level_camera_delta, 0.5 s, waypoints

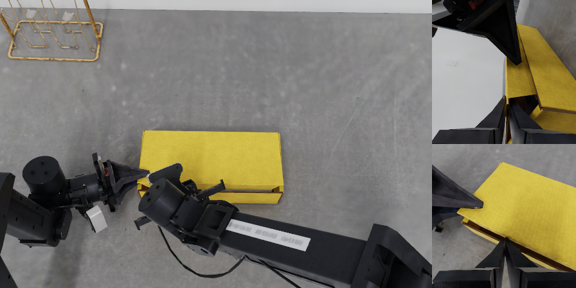R -74 764 286, -28 74 62, 91 -1 42, 0. L -132 759 319, 95 7 30, 0 98 -21, 3. Camera 853, 1 89 45, 100 -1 0

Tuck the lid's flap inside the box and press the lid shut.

R510465514498498502500 L496502507502495501497
